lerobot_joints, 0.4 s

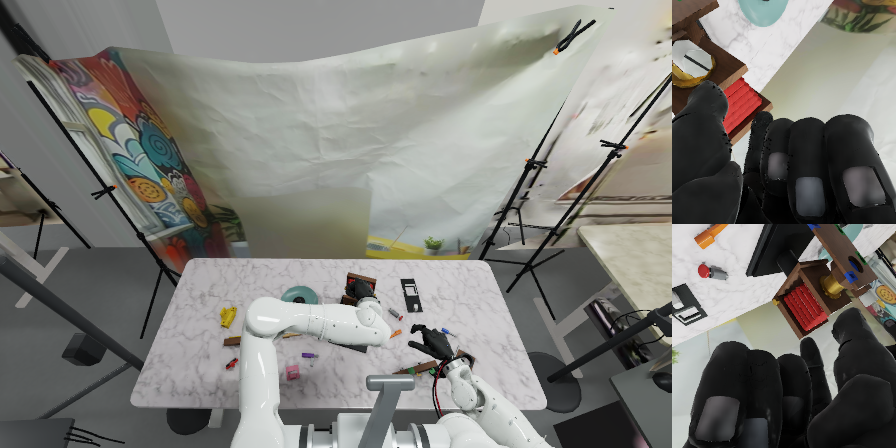R joints -147 -26 106 -128 -5 -2 -22, 360 -221 244, 30 94 -19, -95 30 -1, 26, tips 18 -136 208, 30 -156 193, 12 -122 113, 25 -126 115, 25 -115 98. L joints -9 -80 17 -102 54 52 -79, 488 -14 310, 16 24 -96, 98 5 18, 36, tips -19 144 193, -7 182 197, -9 130 109, -4 127 98, 8 126 85. Camera -88 66 1320, 69 -1 -73, -1 -100 1
{"right_j1.pos": -146.8, "right_j2.pos": -25.6, "right_j3.pos": 105.7, "right_j4.pos": -127.6, "right_j5.pos": -5.0, "right_j6.pos": -1.7, "right_j7.pos": -21.9, "right_grip.pos": 29, "right_thumb_x.pos": 17.6, "right_thumb_y.pos": -136.1, "right_thumb_z.pos": 207.8, "right_index_x.pos": 30.4, "right_index_y.pos": -156.0, "right_index_z.pos": 193.2, "right_middle_x.pos": 12.3, "right_middle_y.pos": -121.8, "right_middle_z.pos": 112.6, "right_ring_x.pos": 25.3, "right_ring_y.pos": -125.7, "right_ring_z.pos": 114.7, "right_little_x.pos": 25.1, "right_little_y.pos": -114.6, "right_little_z.pos": 97.8, "left_j1.pos": -9.1, "left_j2.pos": -80.3, "left_j3.pos": 16.9, "left_j4.pos": -101.8, "left_j5.pos": 54.5, "left_j6.pos": 52.2, "left_j7.pos": -79.4, "left_grip.pos": 39, "left_thumb_x.pos": -18.8, "left_thumb_y.pos": 143.8, "left_thumb_z.pos": 192.7, "left_index_x.pos": -7.5, "left_index_y.pos": 181.6, "left_index_z.pos": 197.2, "left_middle_x.pos": -8.6, "left_middle_y.pos": 130.3, "left_middle_z.pos": 109.1, "left_ring_x.pos": -4.0, "left_ring_y.pos": 126.5, "left_ring_z.pos": 97.7, "left_little_x.pos": 8.5, "left_little_y.pos": 126.0, "left_little_z.pos": 85.3}

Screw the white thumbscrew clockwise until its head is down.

{"right_j1.pos": -146.8, "right_j2.pos": -25.6, "right_j3.pos": 105.7, "right_j4.pos": -127.6, "right_j5.pos": -5.0, "right_j6.pos": -1.7, "right_j7.pos": -21.9, "right_grip.pos": 31, "right_thumb_x.pos": 18.1, "right_thumb_y.pos": -136.4, "right_thumb_z.pos": 207.5, "right_index_x.pos": 30.5, "right_index_y.pos": -155.7, "right_index_z.pos": 193.0, "right_middle_x.pos": 12.3, "right_middle_y.pos": -121.8, "right_middle_z.pos": 112.6, "right_ring_x.pos": 25.2, "right_ring_y.pos": -125.7, "right_ring_z.pos": 114.6, "right_little_x.pos": 25.0, "right_little_y.pos": -114.6, "right_little_z.pos": 97.7, "left_j1.pos": -5.2, "left_j2.pos": -84.0, "left_j3.pos": 14.6, "left_j4.pos": -95.8, "left_j5.pos": 50.8, "left_j6.pos": 50.2, "left_j7.pos": -79.3, "left_grip.pos": 43, "left_thumb_x.pos": -18.5, "left_thumb_y.pos": 144.0, "left_thumb_z.pos": 192.5, "left_index_x.pos": -7.2, "left_index_y.pos": 181.2, "left_index_z.pos": 197.0, "left_middle_x.pos": -8.6, "left_middle_y.pos": 130.3, "left_middle_z.pos": 109.1, "left_ring_x.pos": -4.0, "left_ring_y.pos": 126.5, "left_ring_z.pos": 97.7, "left_little_x.pos": 8.5, "left_little_y.pos": 126.0, "left_little_z.pos": 85.3}
